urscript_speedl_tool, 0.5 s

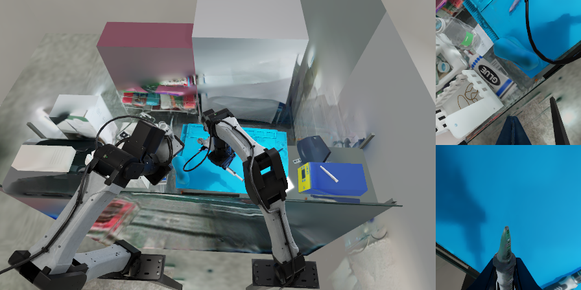R 22 877 452, 9 99 -13, 66 4 75, 14. L -173 678 358, 10 87 48, 71 28 -65, 0. Camera 938, -1 85 53, 100 1 0

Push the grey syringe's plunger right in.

speedl(in_tool([0.002, 0.001, 0.000, 0.00, -0.01, 1.36]), a=5) # right
rq_move(255) # right
speedl(in_tool([0.030, 0.092, 0.060, -0.01, 0.07, 0.45]), a=5) # left
rq_move(255) # left
